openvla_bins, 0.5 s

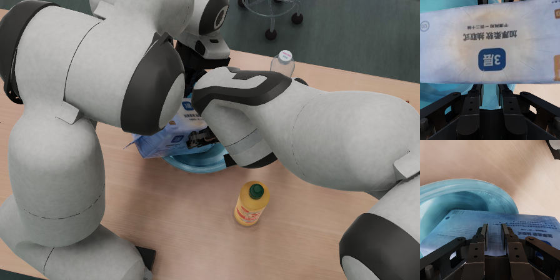R -29 5 1000, -58 24 78, -77 14 -62, 20. L -81 -94 1052, -30 79 54, -76 14 -63, 20. Camera 1061, 0 -38 -92

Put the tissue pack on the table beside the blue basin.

128 128 128 128 128 128 59 128 128 128 128 128 128 59
